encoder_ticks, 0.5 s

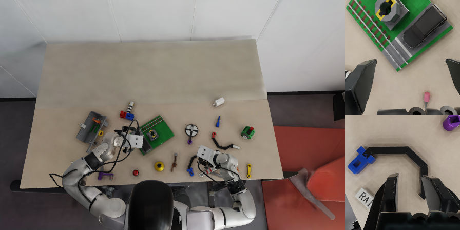R joints -15 -63 10 -17 14 38 63, 248 -178 42, 17 46 -87, 94 -34 0, 26. L joints -69 72 -61 -17 -17 33 -53, 313 134 92, 29 -33 -90, -94 8 -33, 78. Camera 26 -43 1092, 38 1 -92, 4 -100 1
1872,1326,2166,1856,2204,2475,2766,26,1266,2868,1349,1859,1856,2427,1441,78

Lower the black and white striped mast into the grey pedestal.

1872,1326,2166,1856,2204,2475,2766,26,1401,2889,1470,1870,1688,2497,1654,79
